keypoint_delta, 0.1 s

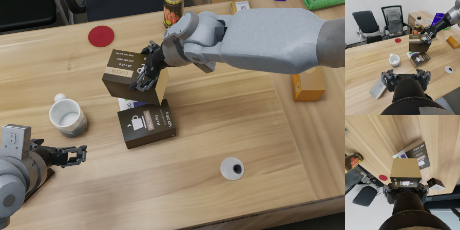R -104 820 496, -58 79 18, -24 4 -97, 96. L -252 776 278, 9 82 57, 99 0 -15, 102. Camera 1013, 0 91 41, 100 0 0

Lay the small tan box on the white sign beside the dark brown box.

R497522551458493462512491470 L500500500504501499495500500
